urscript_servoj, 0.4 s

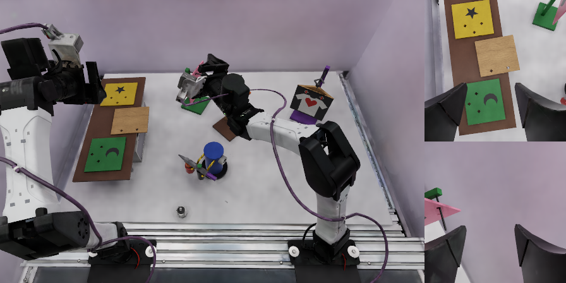R joints 40 113 82 36 5 -70, 497 44 294, 82 56 10, 13 -35 93, 64. L joints 14 78 98 -56 16 11, 348 352 339, 81 -7 -58, -8 -100 1, 64. Camera -133 7 827, 54 2 -84, 1 -100 -3
servoj([0.6897, 1.9692, 1.4346, 0.6361, 0.0921, -1.2161]) # right
rq_move(68) # right
servoj([0.2447, 1.3644, 1.7083, -0.9849, 0.2765, 0.1881]) # left
rq_move(66) # left

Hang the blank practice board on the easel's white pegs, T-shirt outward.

servoj([0.7870, 2.1552, 1.6114, 0.3762, -0.1642, -1.5915]) # right
rq_move(66) # right
rq_move(68) # left
